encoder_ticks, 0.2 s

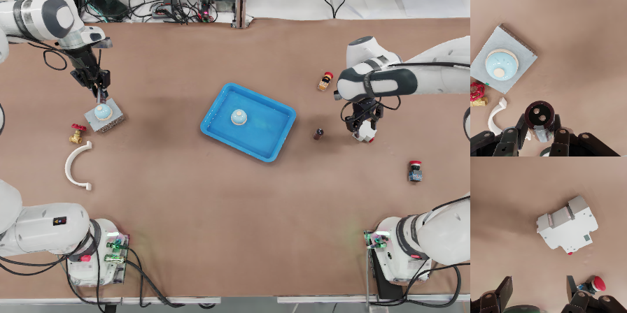R joints 24 15 -7 -128 -8 110 -1, 373 -450 99, -49 -33 -81, 43 -90 10, 64. L joints 7 11 -9 -113 -3 101 12, 472 505 211, -42 -8 -91, -17 -97 16, 29. Camera -70 35 1045, 35 0 -94, 0 -100 0
2316,2220,1972,588,1958,3301,2038,64,2130,2176,1946,766,2015,3192,2188,29

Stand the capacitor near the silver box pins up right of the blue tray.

2260,2107,1924,439,1976,3396,2039,64,2084,2095,1892,656,1954,3320,2214,0
